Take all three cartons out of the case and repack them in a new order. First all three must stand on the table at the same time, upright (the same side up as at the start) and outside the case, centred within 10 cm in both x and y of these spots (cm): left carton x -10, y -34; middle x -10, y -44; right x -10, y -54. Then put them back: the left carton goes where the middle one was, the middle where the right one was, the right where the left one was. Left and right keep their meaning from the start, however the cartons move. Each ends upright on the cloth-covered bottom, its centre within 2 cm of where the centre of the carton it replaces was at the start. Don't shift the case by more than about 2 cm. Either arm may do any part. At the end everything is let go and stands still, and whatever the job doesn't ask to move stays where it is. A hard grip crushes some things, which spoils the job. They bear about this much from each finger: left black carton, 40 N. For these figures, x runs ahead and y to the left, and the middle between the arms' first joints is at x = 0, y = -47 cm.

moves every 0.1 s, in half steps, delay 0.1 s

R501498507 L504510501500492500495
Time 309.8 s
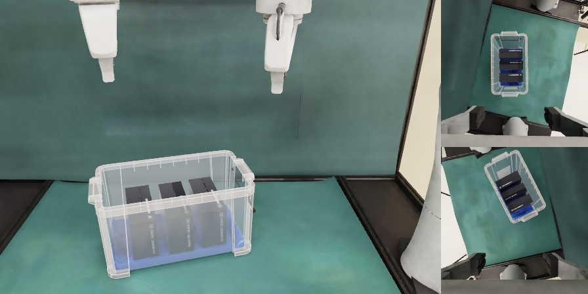C525 R526550417501600501519499598078e642481392 L453545415502600500526499403079e336482383

R503498514 L509522504500482500495
R509494536500504500500 L516540509500468500495
R515492554500506500500 L522560511499458502495
R525488577500508500500 L525574512499450504495
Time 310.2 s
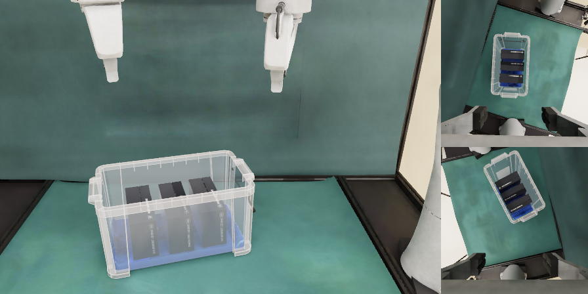C525 R526550419500600500521500598078e642481392 L454546416504600500534499406068e337482382

R532484591503508499500 L529582514499448504495
R540482598503508497500 L529580514499448504495
R547482597503508497500 L527578513497450503495
R541484575503504497500 L520562510497460503500
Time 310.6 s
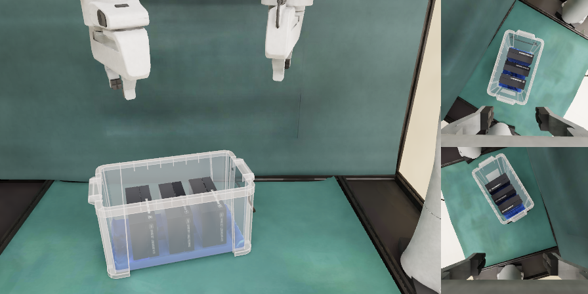C525 R529548431499600500527501596078e642481391 L457556418503600502556500417056e343479382

R544484572503504497500 L520560508497460503500
R549484571503504497500 L520560508497458503500
R544486561 L517552507497464501500
R552484564501504498500 L519560507496462500500
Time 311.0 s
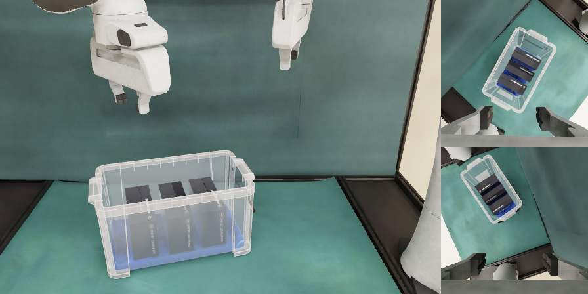C525 R534546440500600500530500595078e642481390 L460562419502600502570500428057e349477382

R559484569501506496500 L522566509496456500500
R561482568503506497500 L523574512495450502500
R561484563503506497500 L525578512497446503500
R550486548 L527582513497446503500
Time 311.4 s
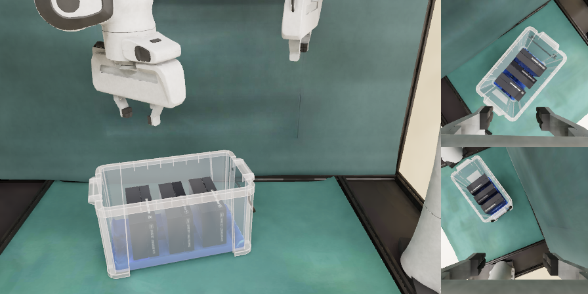C525 R541544451500600500535501594078e643482389 L464570421502600502585499447057e357475383

R542490534 L528582511495446502500
R529494520 L528582511495446502500
R522496511 L528580511495446502500
R517498507 L527578513495444502500
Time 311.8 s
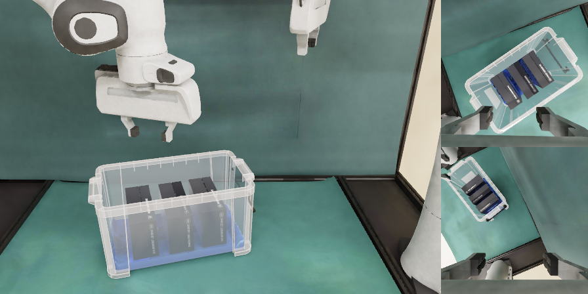C525 R545543456499600500538501593078e644482388 L467580423501600502596500471057e367473385

R516498504 L530576512495444502500
R516498504 L532576513495446502500
R516498504 L535574514496446500500
R514498503 L535584516496448500500
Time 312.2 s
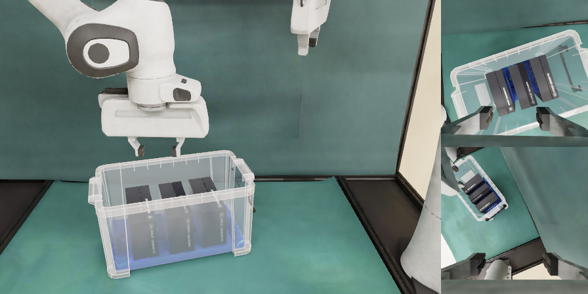C525 R546543456500600500537500593078e644482388 L470589424501600502600499499057e377473390

R509498504 L533586515497454503500
R506498502 L527576513497464503500
L522570511499476504500
L518562509499484504500
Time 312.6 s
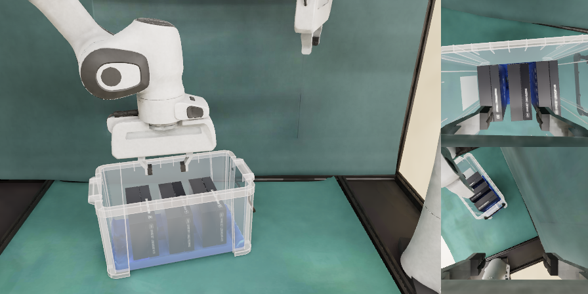C525 R547542457501600501536499593078e645483388 L473598425501600500598499520057e386474395

L513554510499488502500
L511548509499492502500
L510542508501494503500
L508532507
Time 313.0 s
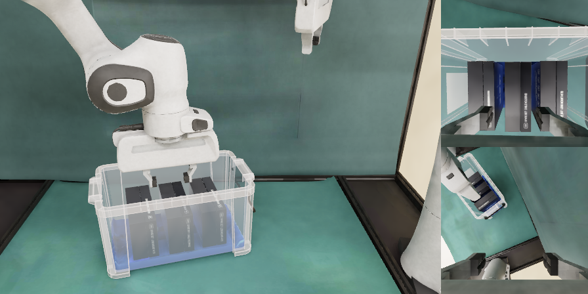C525 R547542457501600501536499593078e645483388 L475606426501600500596500527057e393476399

L506530507
L506528507
L506530507
L506534507
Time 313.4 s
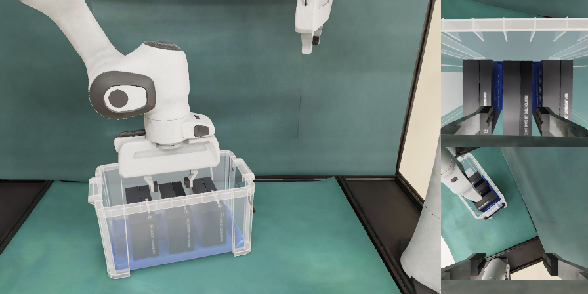C525 R547542457501600501536499593078e645483388 L475608426500600500596500528057e396476401

L503530508
L503526508
L503520508
L504516510
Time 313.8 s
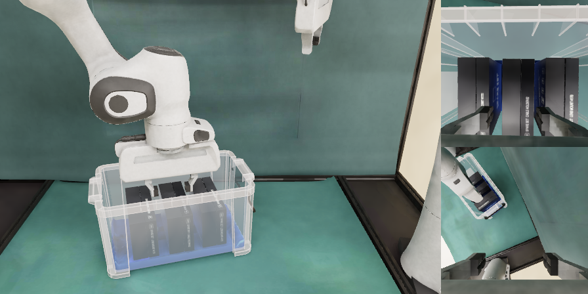C525 R547542457501600501536499593078e645483388 L475611426500600500596500528057e397477402

L504514510
L504512510
L503512508
L503510503
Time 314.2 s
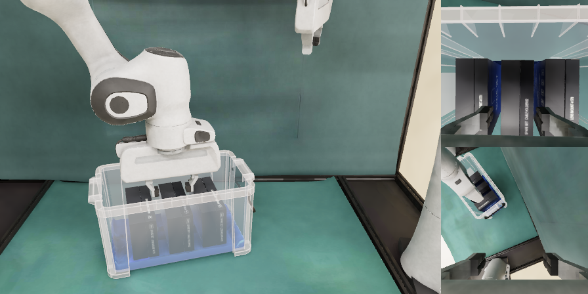C525 R547543457501600501536499593078e645483388 L475611427500600500596500528057e398477403

L502506501
hold
hold
hold
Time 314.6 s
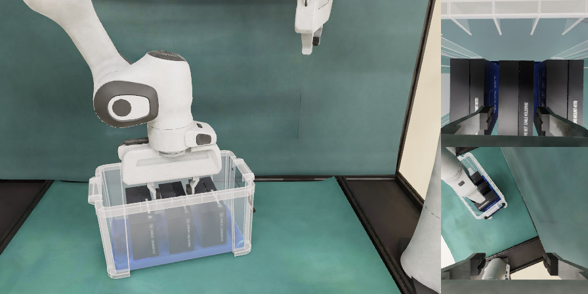C525 R547543457501600501536499593078e645483388 L476613427499600500596501528057e400478404

L498496499
L498496499
L498496499
L498496499
L498496499
L498496499
L498496499
L499500502
L499502504500504500500
L499506504
L499510504
L499510504
L499510504
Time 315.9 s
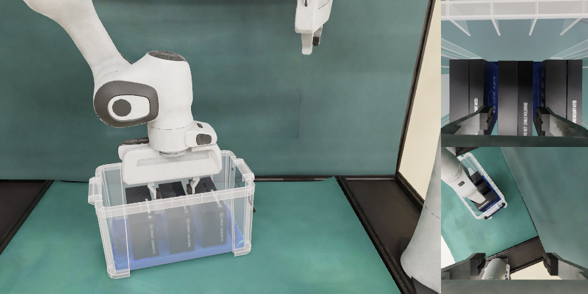C525 R547543457501600501536499593078e645483388 L476613427499600500596501527057e400478404

L499510504
L499510504
L499510504
L499508502
L499506502
hold
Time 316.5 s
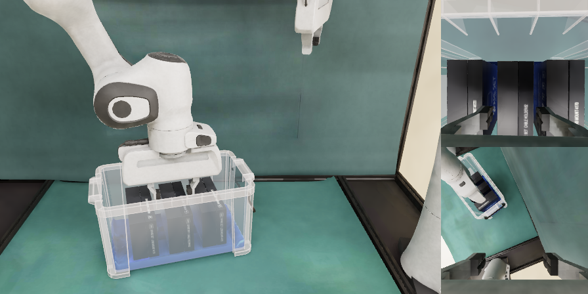C525 R547543457501600501536499593078e645483388 L476614427499600500596501527057e400478405

hold
hold
hold
L502500501
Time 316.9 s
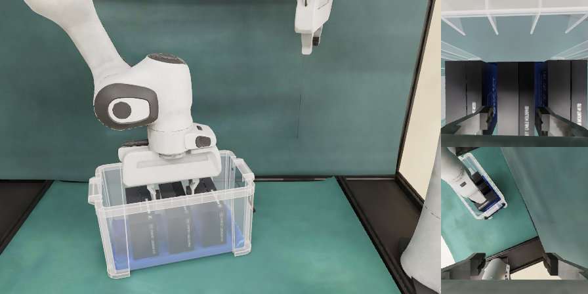C525 R547543457501600501536499593078e645483388 L476614428499600500596501526057e401479405

L502504501
L503508499
L501510498
L501514498
L503518499
L503520499
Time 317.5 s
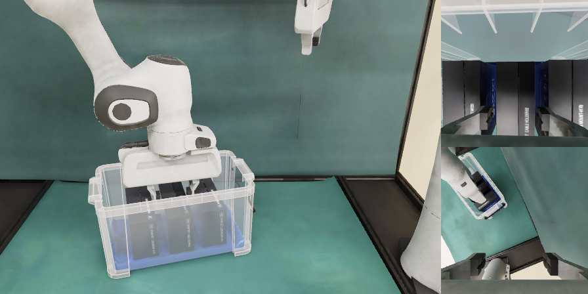C525 R547543457501600501536499593078e645483388 L476615428500600500597500526057e401479406

L503520499
L503516497
L503510497
L504506495
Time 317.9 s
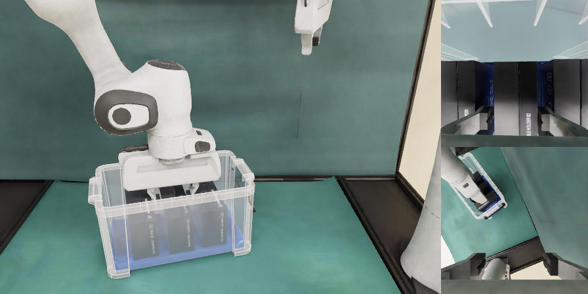C525 R547543457501600501536499593078e645483388 L475617428500600500597500526057e403480407

L504504495
L504504495
L504504495
L504504495
L504504495
L503502497
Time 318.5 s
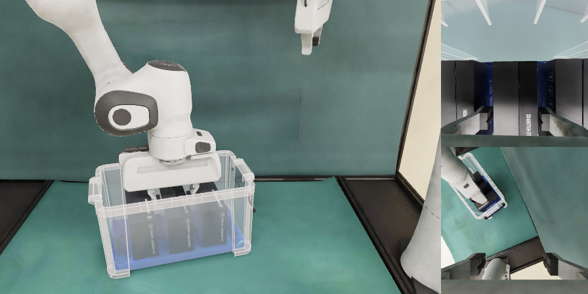C525 R547543457501600501536499593078e645483388 L476618428500600500597500526057e403480407

L503502497
hold
hold
hold
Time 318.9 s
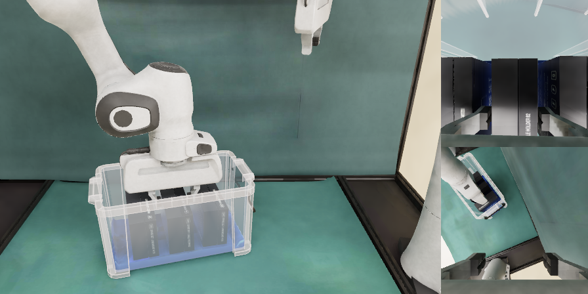C525 R547543457501600501536499593078e645483388 L476618428499600500596501526057e404480407

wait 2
L499498502501500498495
L499498502501500498495
L499498502500500500495
L498498499500500500495
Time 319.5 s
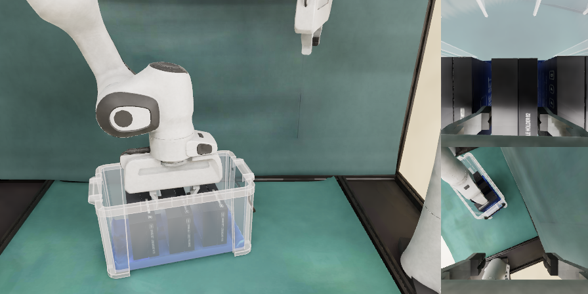C525 R547543457501600501536499593078e645483388 L476618428499600500596501526054e404480407

L498498499500500500495
L498498499500500500495
L497486501500500500508
L499476504
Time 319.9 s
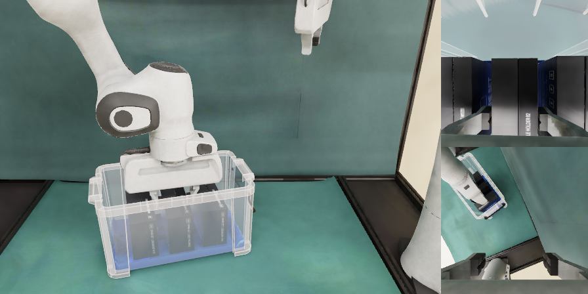C525 R547543457501600501536499593078e645483388 L476618428499600500596501526053e404480407

L497452507
L496428511
L491396511
L487372510
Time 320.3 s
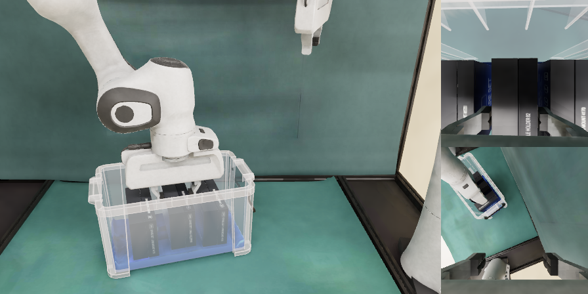C525 R547543457501600501536499593078e645483388 L477615429500600501596500527054e401479405

L486354503
L484344498
L484338491
L486334488
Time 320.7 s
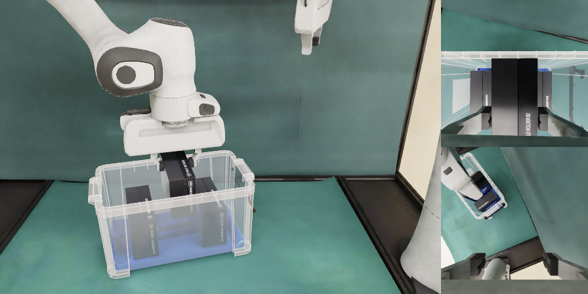C525 R547543457501600501536499593078e645483388 L477599431499600502596500527054e391475399

L493340465
L501348444494502498500
L510394416494502500500
L516438396494502500500
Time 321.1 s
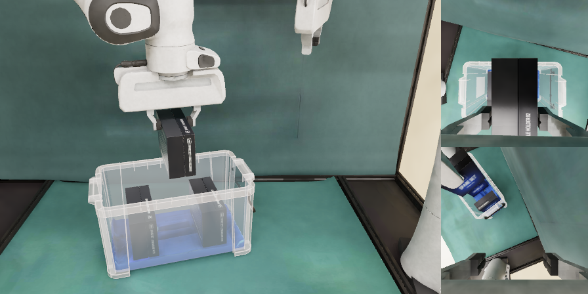C525 R547543457501600501536499593078e645483388 L478573429500600503596499528054e377473389

L520474387493500501500
L513494408493500501500
L512498412492500503500
L516496412492498503500
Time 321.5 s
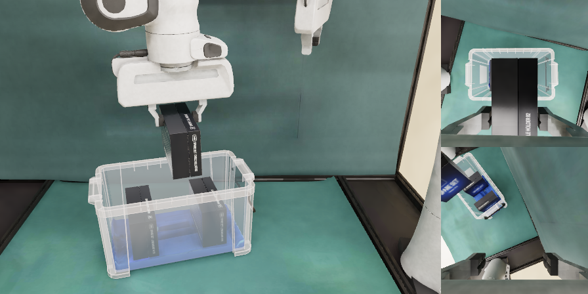C525 R547543457501600501536499593078e645483388 L482568416501600504596498526054e373473386

L520496402490498503500
L517494414492498503500
L521498411492498503500
L523500410492498503500
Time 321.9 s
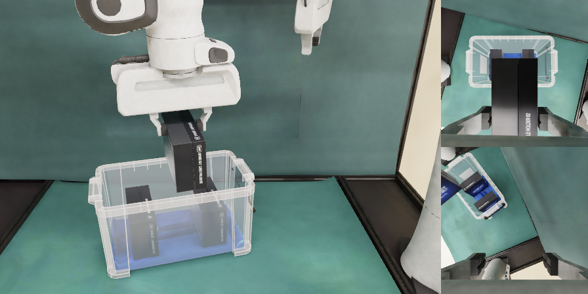C525 R547543457501600501536499593078e645483388 L484568405501600504596498527054e373473384

L527502401490498503500
L521502416490500504500
L522520418491500505500
L521538422491498505500
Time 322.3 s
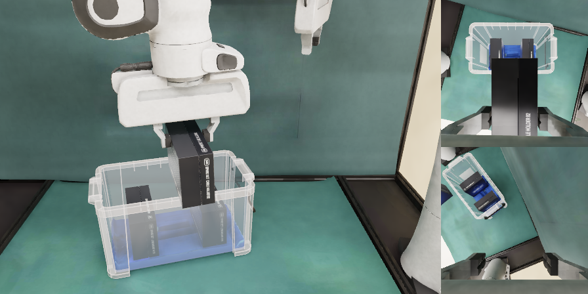C525 R547543457501600501536499593078e645483388 L488568393502600504596497527054e376473384

L524554419492498503500
L520546435492500503500
L514560454495500502500
L511572472
